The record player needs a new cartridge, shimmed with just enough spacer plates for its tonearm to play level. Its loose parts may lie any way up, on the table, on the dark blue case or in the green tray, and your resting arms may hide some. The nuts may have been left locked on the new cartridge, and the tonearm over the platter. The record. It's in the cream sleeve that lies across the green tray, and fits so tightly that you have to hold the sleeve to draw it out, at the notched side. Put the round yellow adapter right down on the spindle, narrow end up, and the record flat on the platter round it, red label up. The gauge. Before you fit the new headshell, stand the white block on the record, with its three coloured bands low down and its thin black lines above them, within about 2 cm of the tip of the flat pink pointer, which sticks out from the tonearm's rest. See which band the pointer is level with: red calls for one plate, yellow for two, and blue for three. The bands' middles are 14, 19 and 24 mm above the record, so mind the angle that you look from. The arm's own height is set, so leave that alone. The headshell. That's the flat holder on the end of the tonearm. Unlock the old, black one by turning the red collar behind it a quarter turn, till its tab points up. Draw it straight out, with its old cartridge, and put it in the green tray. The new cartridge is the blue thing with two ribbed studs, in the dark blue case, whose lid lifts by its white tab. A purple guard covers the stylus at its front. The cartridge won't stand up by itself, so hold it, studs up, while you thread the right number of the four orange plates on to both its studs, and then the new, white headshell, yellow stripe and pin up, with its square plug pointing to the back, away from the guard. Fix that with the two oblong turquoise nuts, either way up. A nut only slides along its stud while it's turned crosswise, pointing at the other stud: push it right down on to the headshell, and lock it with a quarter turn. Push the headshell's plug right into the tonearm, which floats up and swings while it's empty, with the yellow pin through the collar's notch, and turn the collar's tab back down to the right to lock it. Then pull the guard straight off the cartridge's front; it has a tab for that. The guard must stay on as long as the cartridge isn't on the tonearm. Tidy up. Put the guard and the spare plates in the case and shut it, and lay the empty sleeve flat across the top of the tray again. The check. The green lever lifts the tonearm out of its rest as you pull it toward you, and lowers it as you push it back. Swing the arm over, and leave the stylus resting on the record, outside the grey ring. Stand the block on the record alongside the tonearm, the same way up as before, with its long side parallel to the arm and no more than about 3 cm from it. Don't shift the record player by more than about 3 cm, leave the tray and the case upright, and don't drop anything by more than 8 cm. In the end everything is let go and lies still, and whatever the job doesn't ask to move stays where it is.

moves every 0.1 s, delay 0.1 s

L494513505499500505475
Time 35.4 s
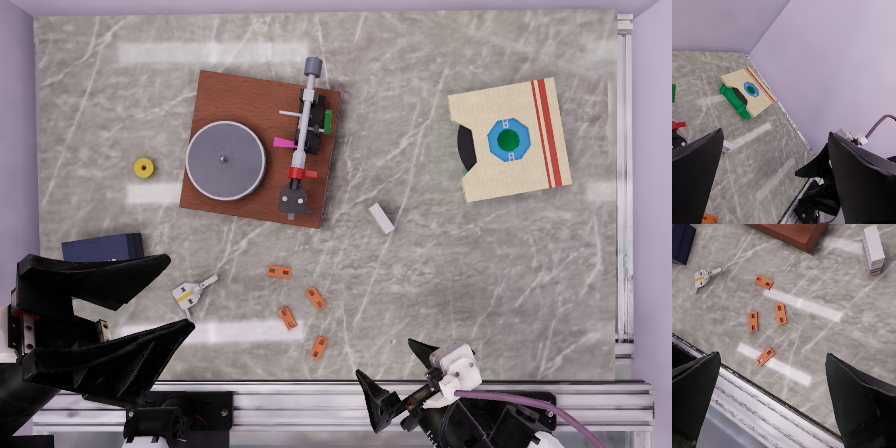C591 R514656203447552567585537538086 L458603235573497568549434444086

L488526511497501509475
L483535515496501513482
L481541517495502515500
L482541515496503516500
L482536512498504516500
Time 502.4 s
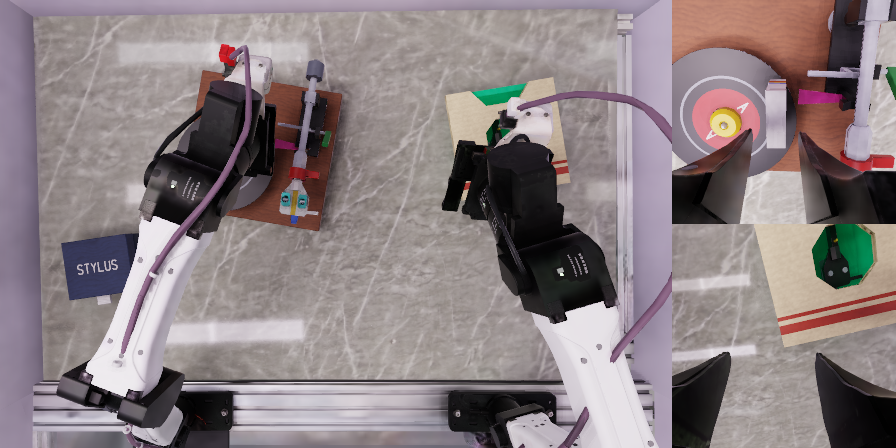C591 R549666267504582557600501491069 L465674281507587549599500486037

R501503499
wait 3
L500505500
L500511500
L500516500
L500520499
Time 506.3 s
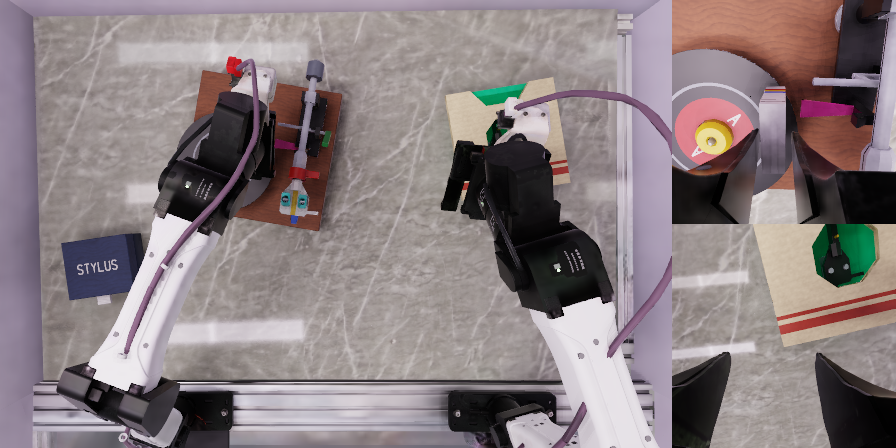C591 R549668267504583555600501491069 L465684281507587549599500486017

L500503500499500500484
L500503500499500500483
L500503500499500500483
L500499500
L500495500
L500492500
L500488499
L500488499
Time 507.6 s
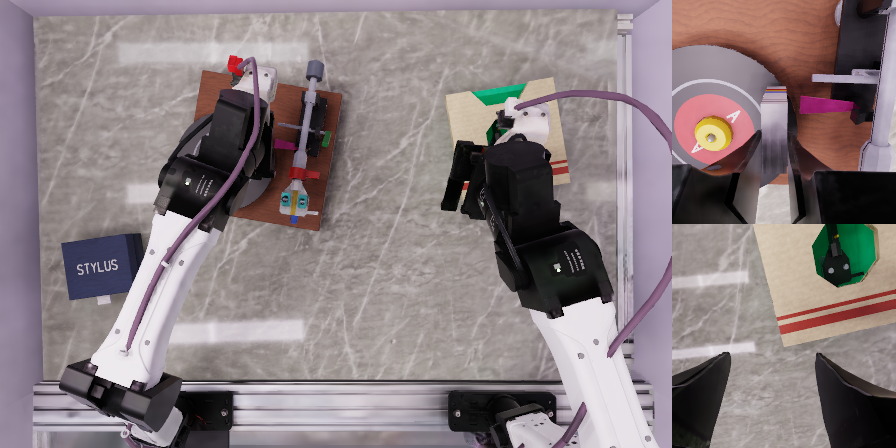C591 R549668267504583555600501491069 L465683281507588547599500485018

L501490502
L501492502
L500494501
L500495501
L500496501
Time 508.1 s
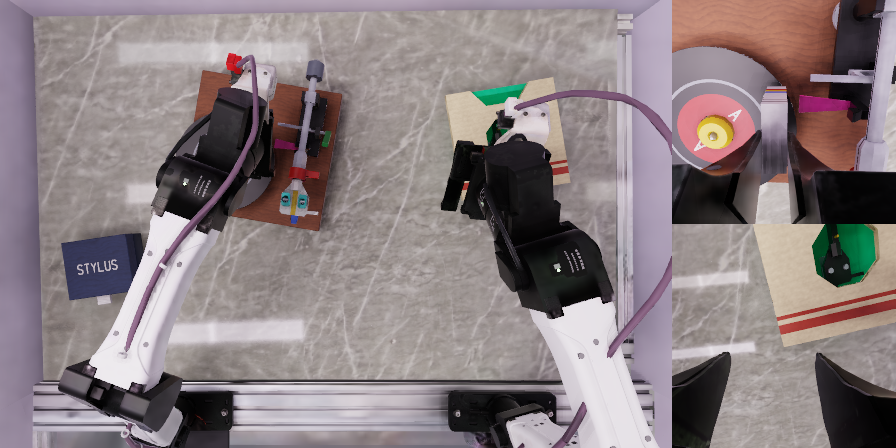C591 R549668267504583555600501491069 L465682281507588548599500485018

L500496501
L500497501
L500497501
L500497500
L500497500
L500497500
L500497501
L500497500
L500497500
L500497500
L500497501
L499499500501507500490
L498500500501515500490
L498501499501521500490
L496503498500525500490
L495505498500527500490
L497506497500529500490
L498507496500530500490
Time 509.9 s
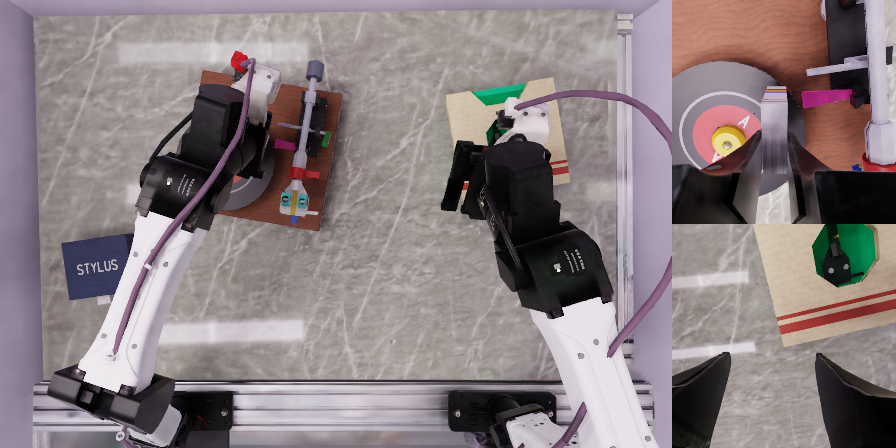C591 R549668267504583555600501491069 L463681282517587546594500465018

L499506495500530500490
L501507495500523500490
L502510495500516500490
L502512494499510500490
L503514494498506499490
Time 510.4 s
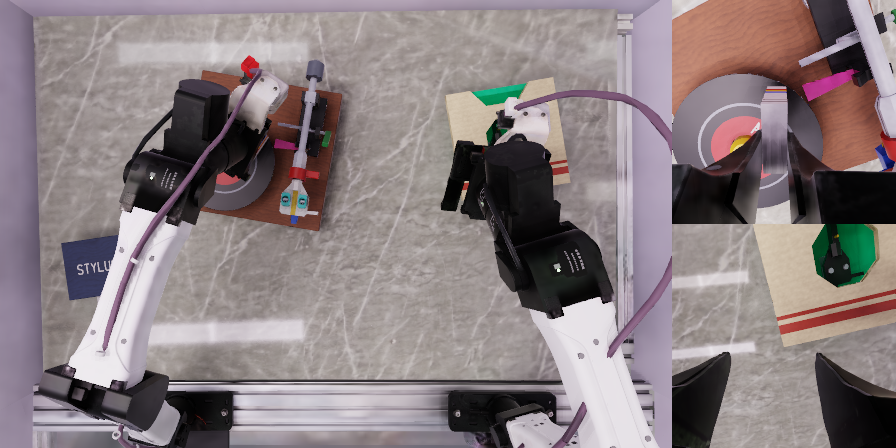C591 R549668267504583555600501491069 L462682282528586542582501443018

L502510495498504499490
L502507497499503499490
L502505497499503499490
L502506497499503499490
L502506496499503499490
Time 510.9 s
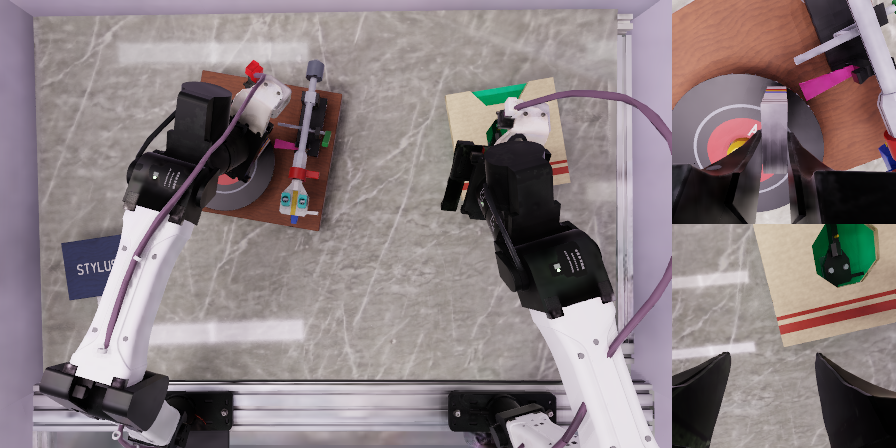C591 R549668267504583555600501491069 L462683282529587541581501442018

L502506496499503499490
L501505496
L501503497
L501503498
L500503498
